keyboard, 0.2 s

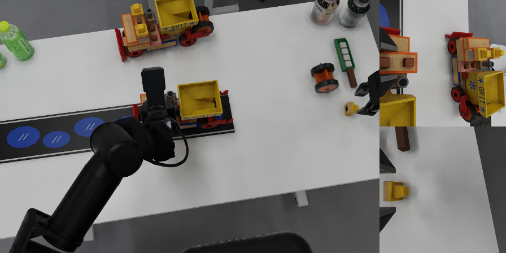R 472 1052 409, -17 98 0, -2 0 -100, 46. L -78 962 372, -9 76 64, 99 1 13, 31. Camera 1113, 0 95 31, 100 0 0

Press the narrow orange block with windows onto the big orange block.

R> x1 L> f4 s1 x31
